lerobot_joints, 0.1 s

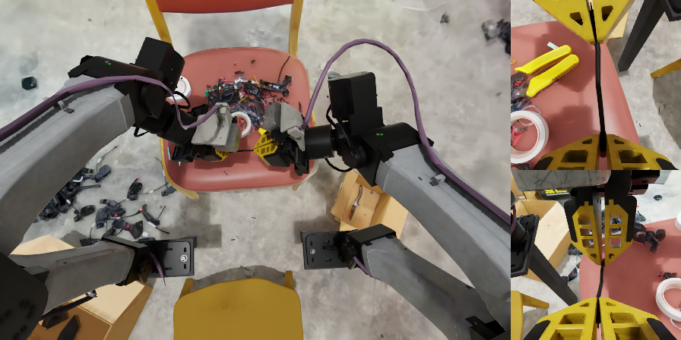R joints 14 71 35 -23 -61 -45, 205 -30 145, 3 91 -42, 98 -11 -17, 1. L joints -19 90 58 -57 43 83, 215 41 117, -20 -65 -74, -97 22 7, 4. Camera 76 -4 607, 19 -3 -98, -5 -100 2
{"right_j1.pos": 14.0, "right_j2.pos": 71.1, "right_j3.pos": 34.6, "right_j4.pos": -22.5, "right_j5.pos": -60.7, "right_j6.pos": -45.1, "right_grip.pos": 1, "left_j1.pos": -18.5, "left_j2.pos": 90.2, "left_j3.pos": 58.4, "left_j4.pos": -57.4, "left_j5.pos": 42.6, "left_j6.pos": 82.7, "left_grip.pos": 4}

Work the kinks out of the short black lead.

{"right_j1.pos": 14.0, "right_j2.pos": 71.1, "right_j3.pos": 34.6, "right_j4.pos": -23.2, "right_j5.pos": -60.3, "right_j6.pos": -45.1, "right_grip.pos": 0, "left_j1.pos": -16.6, "left_j2.pos": 94.3, "left_j3.pos": 60.5, "left_j4.pos": -60.0, "left_j5.pos": 40.4, "left_j6.pos": 94.4, "left_grip.pos": 0}
